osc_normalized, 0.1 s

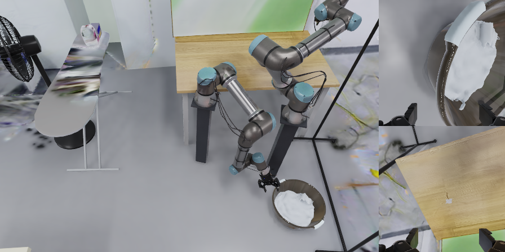R 377 -346 1148, 51 -1 -86, -2 100 -3, 87. L -276 -289 195, -33 -52 -79, 2 -84 54, 88. Camera -1302 52 2027, 62 17 -77, 25 -97 0

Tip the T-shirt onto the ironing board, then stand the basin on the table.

[0.000, 0.000, 0.000, 0.000, 0.000, 0.000, -0.99, 0.000, 0.000, 0.000, 0.000, 0.000, 0.000, -1.00]
